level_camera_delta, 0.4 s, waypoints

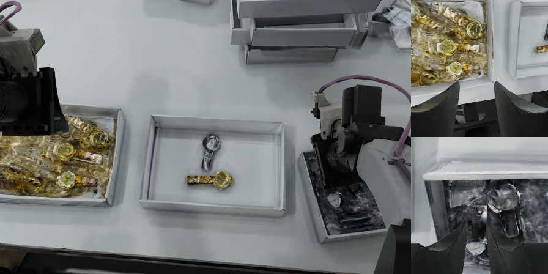R 242 822 286, -5 96 27, 98 -1 19, 23. L -255 658 326, 25 85 46, 97 -23 -10, 41. Camera 861, 0 91 42, 100 0 0

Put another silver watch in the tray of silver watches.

R500496501502500500495 L500500500500500500499
